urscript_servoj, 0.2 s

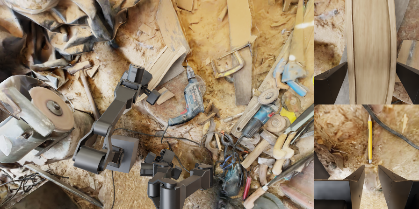R joints 98 122 21 11 0 115, -25 -29 -127, 0 -1 -100, -29 -96 1, 21. L joints -7 96 46 -16 8 17, 340 126 38, 38 -20 -90, -45 -89 1, 75. Camera 161 37 903, 12 2 -99, 18 -98 0
servoj([1.7133, 2.1379, 0.3605, 0.1947, 0.0047, 2.0083]) # right
rq_move(191) # right
servoj([-0.1255, 1.6734, 0.7960, -0.2765, 0.1467, 0.3000]) # left
rq_move(32) # left

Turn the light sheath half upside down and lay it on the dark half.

servoj([1.6891, 2.2224, 0.3705, 0.2555, 0.0421, 1.9750]) # right
rq_move(195) # right
servoj([-0.1216, 1.6899, 0.7775, -0.2436, 0.1468, 0.3008]) # left
rq_move(71) # left
